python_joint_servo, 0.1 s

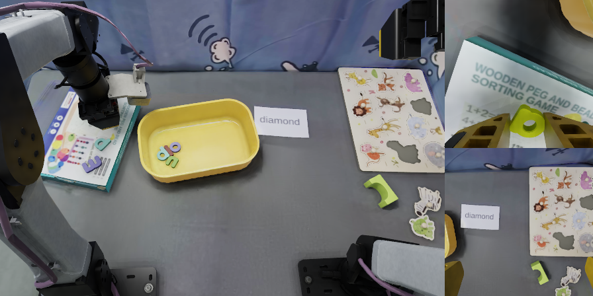R joints -12 76 97 -83 -6 -10, 273 -272 310, 47 0 -88, -1 -100 0, 94. L joints 2 108 74 -56 3 79, 338 234 52, 1 -6 -100, -97 -23 0, 25. Camera -25 33 625, 44 -5 -90, -5 -100 3
right.servo_j([-0.214, 1.335, 1.686, -1.446, -0.096, -0.176])
right.gripper.move(0.094)
left.servo_j([0.040, 1.876, 1.294, -0.981, 0.057, 1.381])
left.gripper.move(0.025)

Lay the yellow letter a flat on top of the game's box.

left.servo_j([0.050, 1.874, 1.276, -0.961, 0.058, 1.384])
left.gripper.move(0.014)
